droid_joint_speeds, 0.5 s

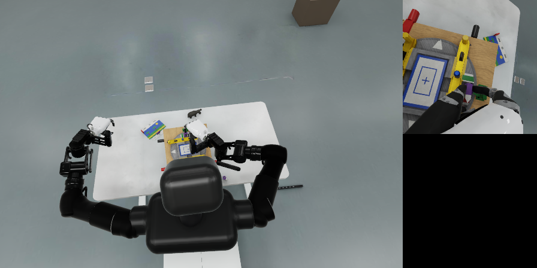R joints 76 -26 4 104 -83 -13 -39, 445 21 182, 20 59 -78, 86 28 43, 7, tips -3 148 194, -4 161 211, -20 118 166, -41 123 160, -62 131 156. L joints -39 60 -61 -67 117 -23 -22, 512 416 175, 27 -25 -93, 93 -20 32, 32, tips 13 118 202, 14 169 216, 27 115 170, 49 119 164, 70 124 158. Camera -108 -35 1151, 49 -3 -87, -8 -100 -1

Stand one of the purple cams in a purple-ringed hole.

[0.02, 0.02, -0.07, -0.04, 0.01, -0.06, 0.03, 1.00, 0.000, 0.000, 0.000, 0.000, 0.000, 0.000, 0.000, 0.000, 0.000, 0.000, 0.000, 0.000, 0.000, 0.000, 0.000, 0.00, 0.00, 0.00, 0.00, 0.00, 0.00, 0.00, 0.69, 0.000, 0.000, 0.000, 0.000, 0.000, 0.000, 0.000, 0.000, 0.000, 0.000, 0.000, 0.000, 0.000, 0.000, 0.000]
